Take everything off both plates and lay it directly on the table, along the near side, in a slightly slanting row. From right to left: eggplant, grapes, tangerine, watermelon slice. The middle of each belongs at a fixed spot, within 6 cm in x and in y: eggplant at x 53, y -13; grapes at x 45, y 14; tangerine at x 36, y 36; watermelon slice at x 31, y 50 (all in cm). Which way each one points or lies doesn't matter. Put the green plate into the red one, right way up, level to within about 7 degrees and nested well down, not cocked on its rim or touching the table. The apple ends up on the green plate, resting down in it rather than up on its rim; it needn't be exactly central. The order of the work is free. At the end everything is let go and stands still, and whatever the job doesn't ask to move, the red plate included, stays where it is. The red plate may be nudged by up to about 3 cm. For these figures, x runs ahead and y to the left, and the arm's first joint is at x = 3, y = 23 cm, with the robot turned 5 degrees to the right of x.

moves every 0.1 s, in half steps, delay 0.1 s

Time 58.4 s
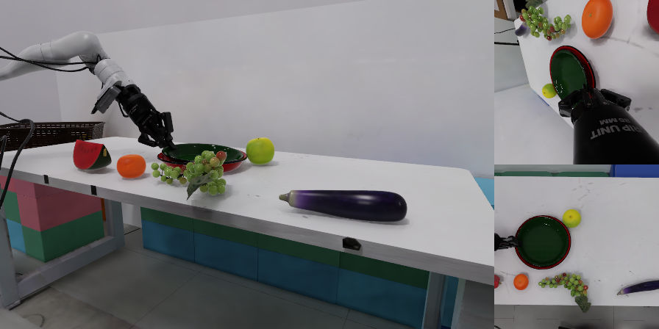C512 R446546479563575478429566524012e309489480

R496504502
R496504502
R496504502
R482474509
R466446517
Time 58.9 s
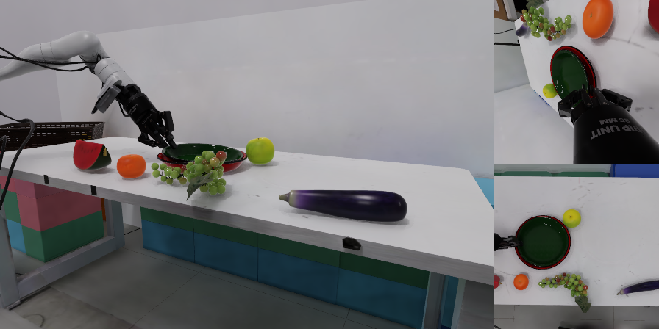C512 R444546479562575478429566524014e310488480

R512420514498492501500
R560410507499486503500
R583416500500488504500
R589424497500490504500
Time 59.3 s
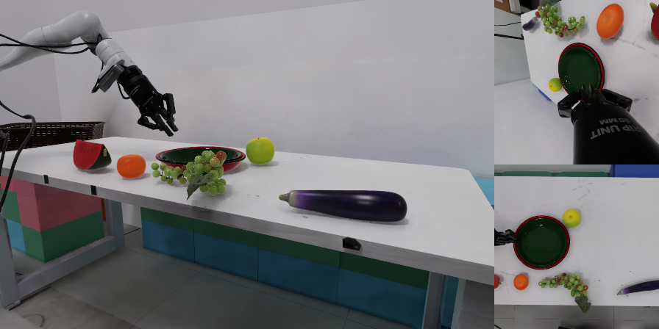C512 R448532481562576481426565517014e314481481

R555456497502496504500
R521484496
R503498501
R503496501
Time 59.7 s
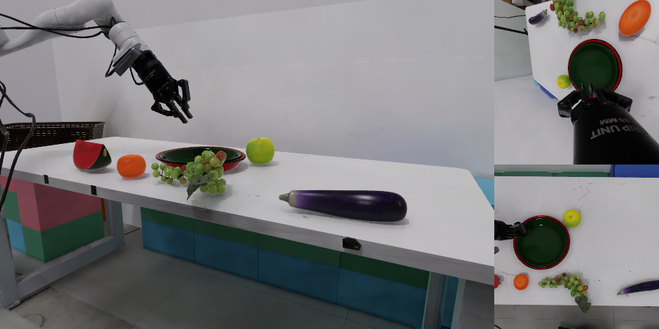C512 R457525481560578483424563515014e323469483

R503496501
R503496501
R503496501
R503496501
R503496501
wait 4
R521502501496484506540
R536506500495474512540
R531506495497482511540
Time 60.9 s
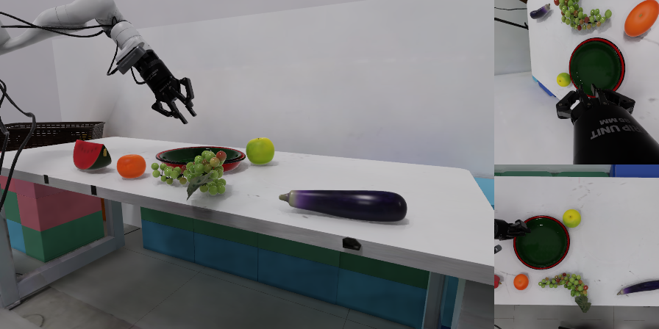C512 R460525481560579486421561507037e325466483

R534506496497480511537
R538508501494472514525
R528506497498482510512
R530506498499480512500
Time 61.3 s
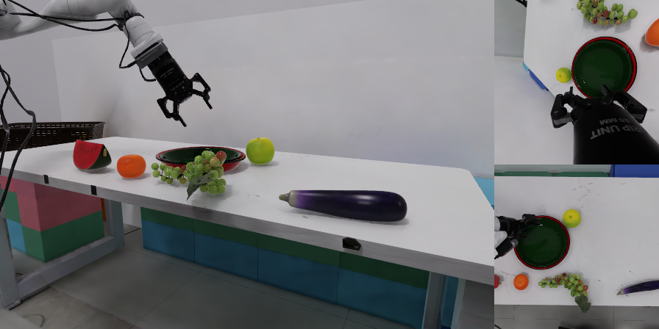C512 R467525481556583492417555491082e335455482

R540510500492470515500
R552508496493468517500
R549512495494468519500
R547512496496468518500
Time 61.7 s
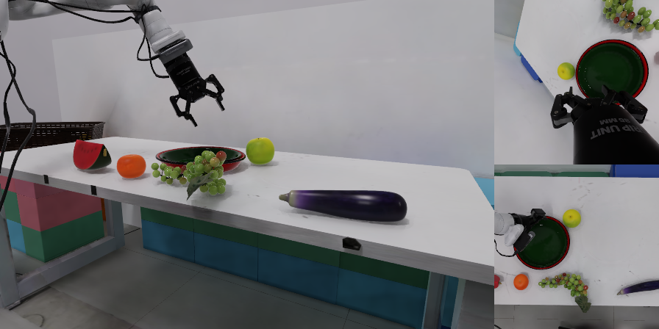C512 R475526481548588499417546469083e349443479

R547512496496468518500
R547512496494470519500
R547512496493468517500
R549512495493468517500
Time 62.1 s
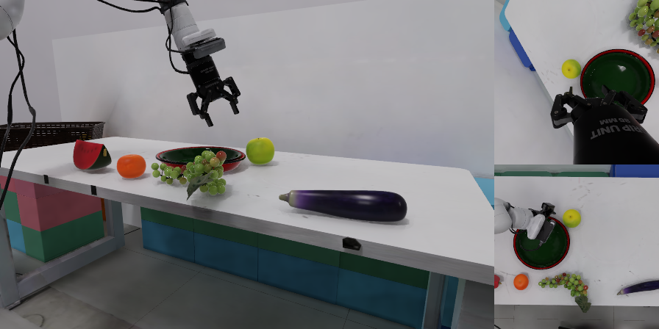C512 R485528481537593505423533446083e371432472

R547512496494468519500
R550514497494468519500
R549514495493468517500
R529512496497482511500
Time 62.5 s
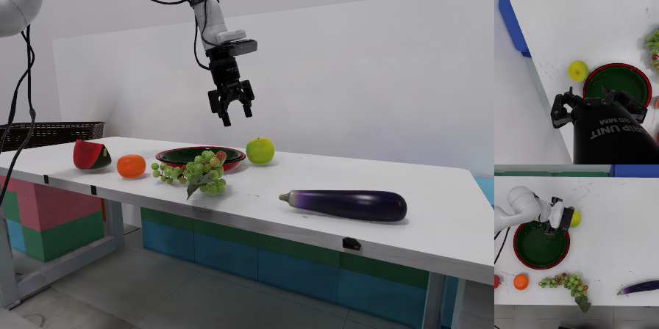C512 R495529480524597507436521426083e392429464

R525512496497486511500
R527508500495478512500
R529510496497480511500
R516510496498490505500
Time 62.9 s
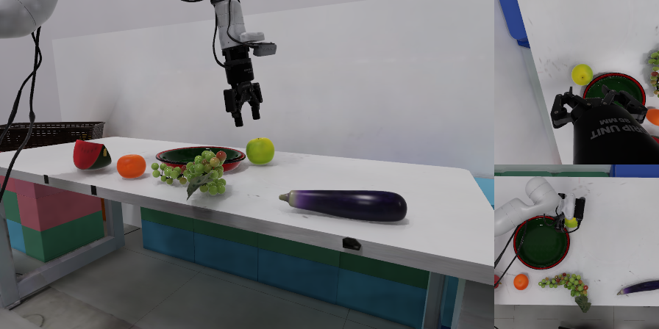C512 R501530480516598506447514417083e407430459

R513508498498492505500
R512506501496488506500
R515508499496490506500
R513508498498492505500
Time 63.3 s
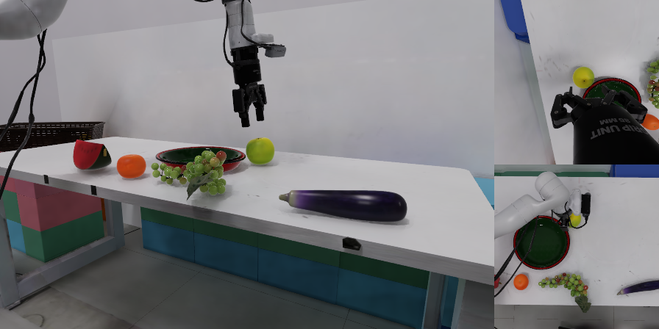C512 R504530480512599505453510412083e415433456

R511506499500492504500
R508506498498494505500
R508506498497494504500
R509508500497492504500
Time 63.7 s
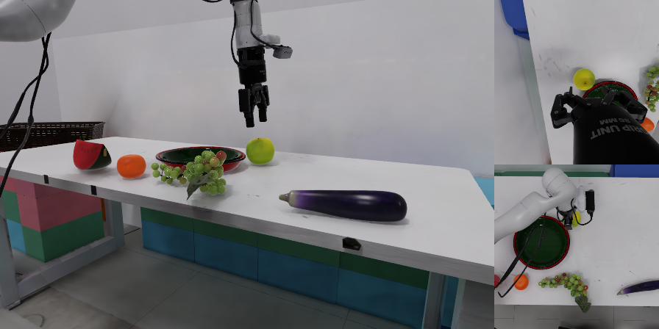C512 R507531480509599505457508410083e421436454

R504504500
R500504500
hold
hold
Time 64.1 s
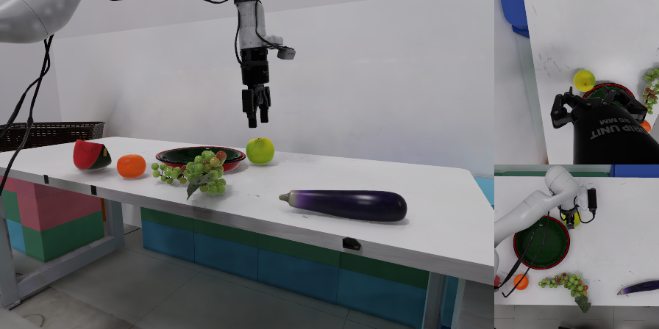C512 R508531479508600504460507409083e424438454

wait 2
R501530502
R503552501
R498558501
R499546503
R499534503
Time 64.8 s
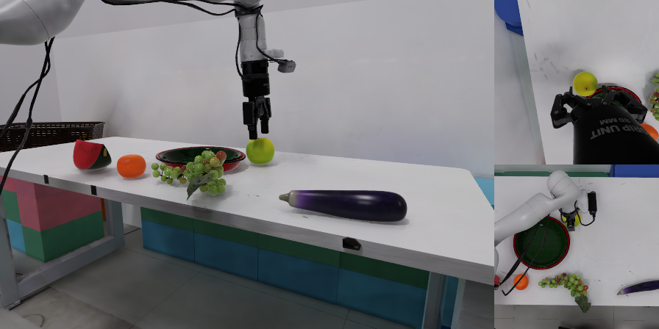C512 R508540479508600504460507409083e424440455

R501526502
R501522502
R501520502
R499516503
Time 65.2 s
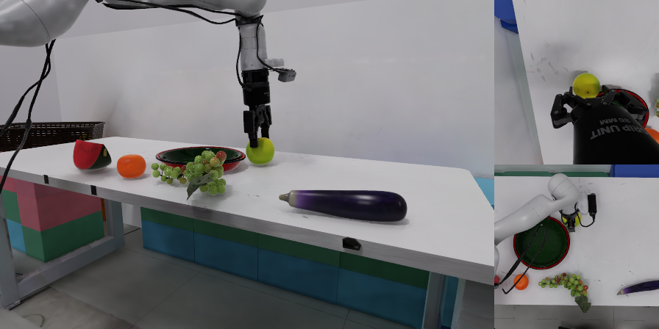C512 R508545480507600504460507409083e425441457

R499514503
R499512503
R498512501
R500512500
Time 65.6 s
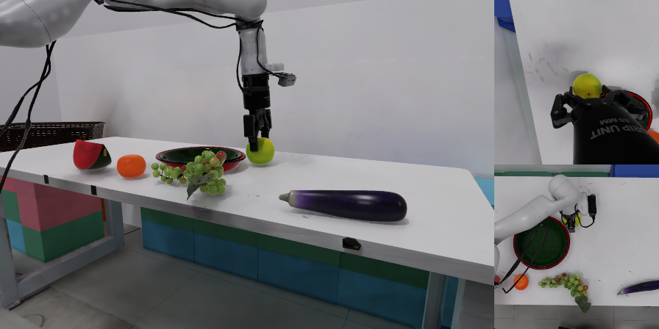C512 R509548480507600504460507409083e425442457

R501510502
R499506503
hold
hold
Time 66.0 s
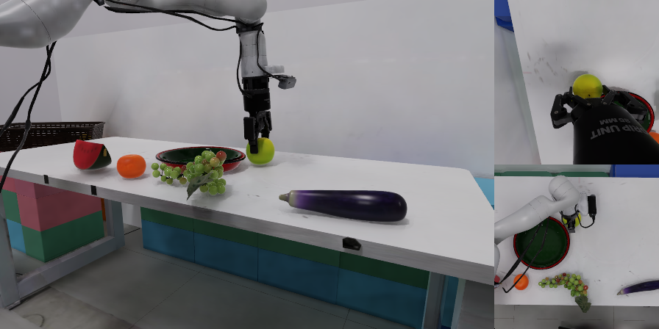C512 R509549480507600504460507409083e425443457

hold
R500502500500500500460
R500500500500500500460
R500502500500500500460
R500504500500500500460
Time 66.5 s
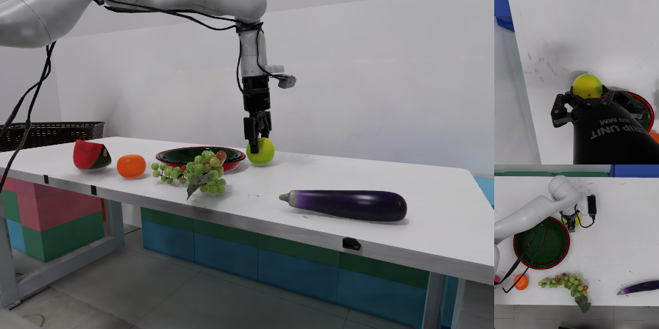C512 R509549480508600504460507409079e425442457

R498504501500500500460
R498504501500500500460
R500504500
hold
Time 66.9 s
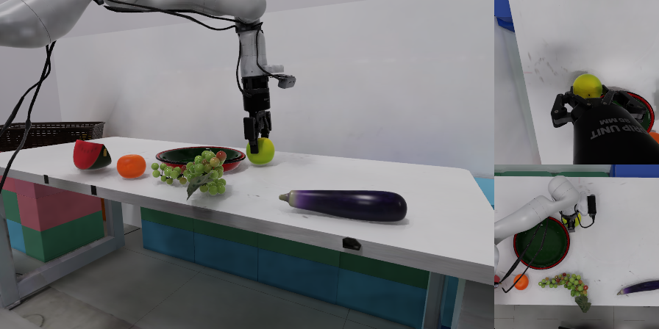C512 R509549480508600504460507409079e424442457

R496474497
R494444496
R474424493
R453420488
R465448493
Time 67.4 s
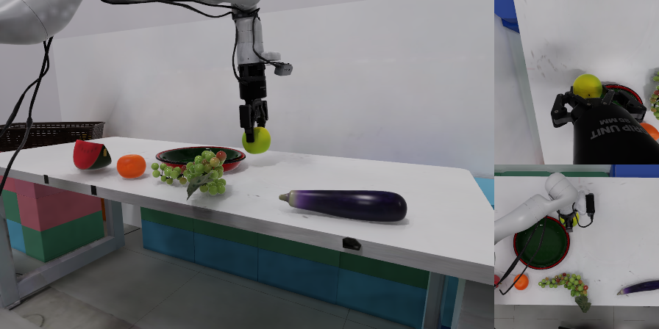C512 R504539479507600504460506409079e422438456

R491478500
hold
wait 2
R472502494
R442506487
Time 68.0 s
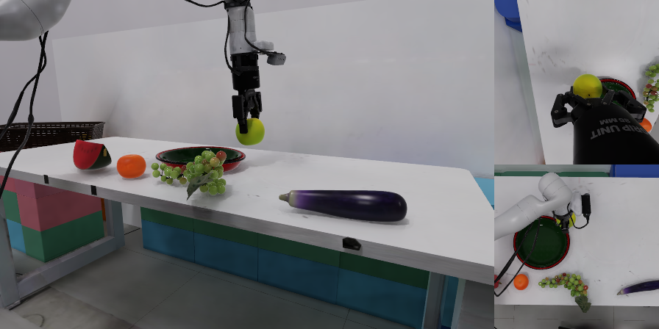C512 R500535478507600504460507409079e416433456

R427502490
R453496497
R455498496
R441504490
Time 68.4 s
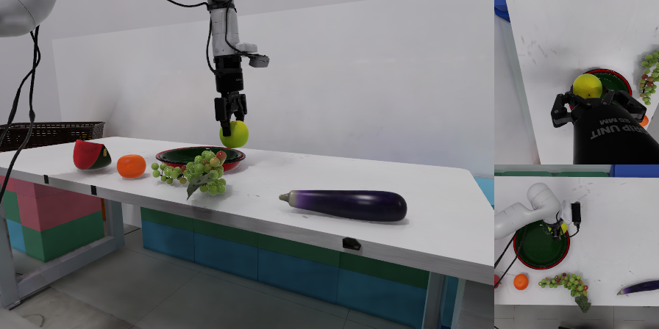C512 R489536476507600504460507409079e404428459

R429504489
R455498496
R461500495
R453506492
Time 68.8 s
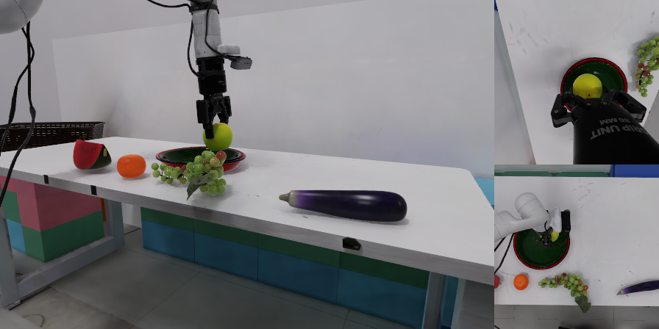C512 R478538473507600504460507409079e394425460

R467504497
R475506499
R473514496
R470516495
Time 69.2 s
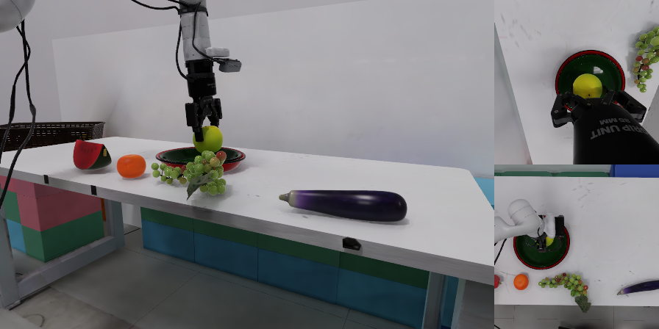C512 R471540472507600504460507409079e388424461

R484506499
R494508501
R498514501
R497516499
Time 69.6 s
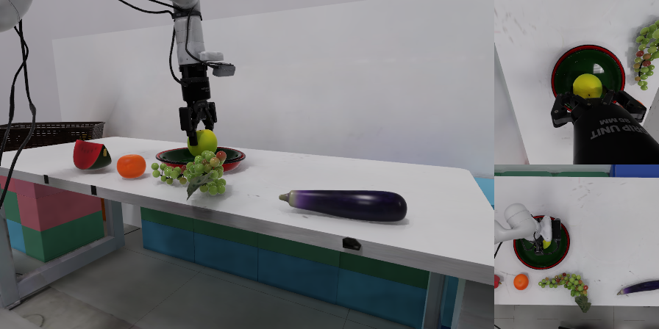C512 R468542472508600504460507409079e385424462

R497514499
R498512501
R496512502
R496512502
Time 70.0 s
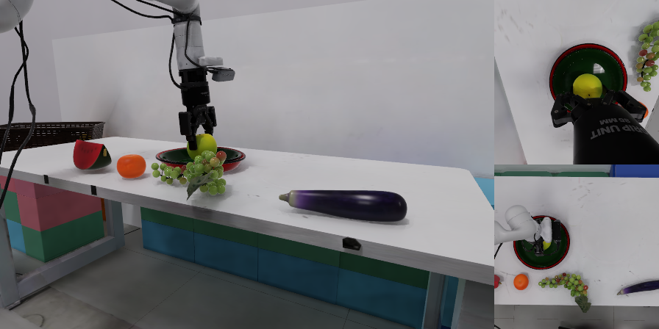C512 R468545472508600504460507409079e385424462

R497510499
R499508498
R500504500
hold
